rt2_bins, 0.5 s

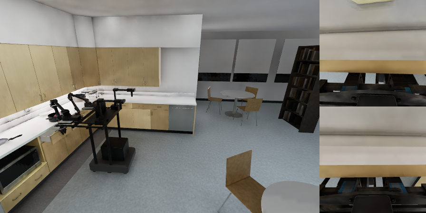R 159 -259 -116, -10 -4 -99, 2 -100 4, 36. L 172 213 -117, -5 4 -100, -5 -100 -4, 36. Camera -1610 2239 1136, 10 -94 -33, -99 -11 0

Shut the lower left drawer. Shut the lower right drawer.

0 186 128 127 133 82 126 136 185 127 127 122 85 130 137
